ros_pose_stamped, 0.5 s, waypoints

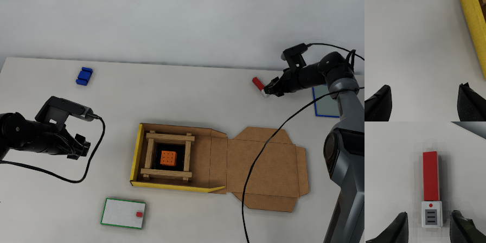R 542 -268 47, 31 42 -85, 56 -80 -19, 32. L 280 235 159, 31 -20 -93, -33 -94 9, 52. Camera 14 -31 821, 45 3 -89, 6 -100 0
right_pose: {position: {x: 0.5423, y: -0.2685, z: 0.0470}, orientation: {x: -0.925, y: -0.266, z: -0.213, w: 0.166}}
right_gripper: {position: 0.0323}
left_pose: {position: {x: 0.2798, y: 0.2352, z: 0.1595}, orientation: {x: 0.969, y: -0.159, z: 0.173, w: 0.077}}
left_gripper: {position: 0.0521}

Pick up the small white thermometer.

right_pose: {position: {x: 0.5484, y: -0.2622, z: 0.0188}, orientation: {x: -0.925, y: -0.266, z: -0.217, w: 0.162}}
left_pose: {position: {x: 0.2798, y: 0.2352, z: 0.1596}, orientation: {x: 0.969, y: -0.159, z: 0.174, w: 0.077}}
left_gripper: {position: 0.0524}
